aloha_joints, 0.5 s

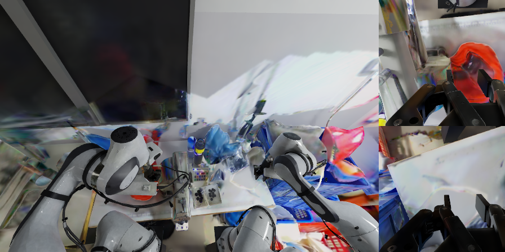R joints 51 -79 -66 -147 -57 79 31, 286 -409 217, -17 8 -98, 20 98 5, 40. L joints -28 -67 7 -150 6 84 -27, 197 196 397, 0 0 -100, -1 100 0, 40. Camera -52 35 1065, 65 -3 -76, 0 -100 3
[-0.495, -1.176, 0.123, -2.626, 0.107, 1.460, -0.473, 0.46, 0.891, -1.382, -1.158, -2.564, -0.987, 1.381, 0.548, 0.46]

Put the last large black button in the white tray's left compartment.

[-0.495, -1.176, 0.123, -2.626, 0.107, 1.460, -0.473, 0.46, 0.906, -1.382, -1.166, -2.542, -0.989, 1.370, 0.537, 0.46]
